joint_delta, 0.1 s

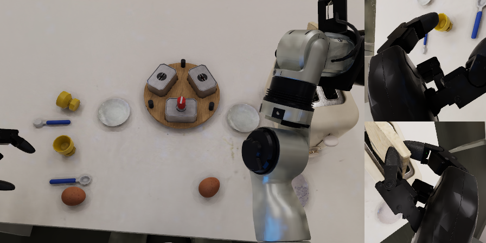R joints -91 -12 -40 55 -80 81 -2, 429 -259 278, 69 12 -71, 20 -98 3, 8, tips 7 79 127, 5 94 124, -40 44 61. L joints 2 56 36 35 -13 -30 -74, 204 325 137, -13 -73 -67, -97 25 -9, 63, tips -7 -48 133, -8 -121 135, -41 -42 56. Camera 50 -8 677, 45 3 -89, 6 -100 0

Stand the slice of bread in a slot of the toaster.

R532519493455505492491495t500499500i500500500 L500500500500500500500506t500499500i500500500
